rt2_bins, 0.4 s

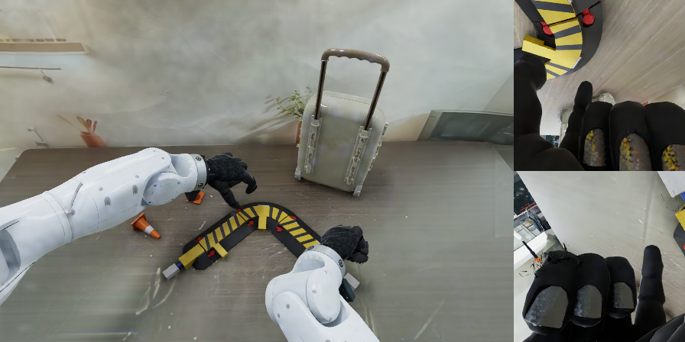R 383 -189 59, 10 -9 -99, -77 63 -13, 39, tips 0 -137 201, 3 -180 194, 3 -134 103, 12 -132 88, 23 -131 82. L 543 46 90, -27 -25 -93, 86 -50 -12, 41, tips -41 136 189, -35 181 184, -32 128 99, -19 132 92, -5 139 85. Camera 79 -11 700, 67 2 -74, 0 -100 -2

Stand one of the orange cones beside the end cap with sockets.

0 127 128 130 128 128 128 135 128 128 128 128 128 128 128 128 128 128 128 128 128 128 128 145 161 131 150 122 126 158 130 130 127 130 125 127 128 128 128 128 128 128 128 128 128
